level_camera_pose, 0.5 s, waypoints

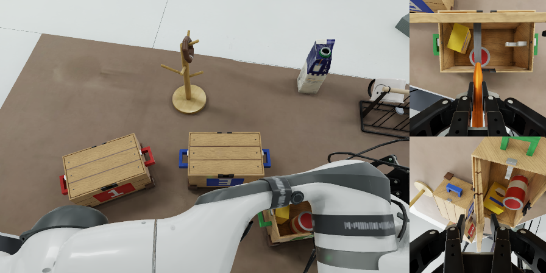R 357 659 200, -65 73 23, 13 40 -91, 40. L 273 670 90, -4 97 24, 99 1 13, 15. Camera 880, -1 89 45, 100 1 0
R589665300435573523513540409040 L568668272496597524599501513015

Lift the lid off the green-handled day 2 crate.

R589665300435573523512540409000 L568668272496597524599500513000
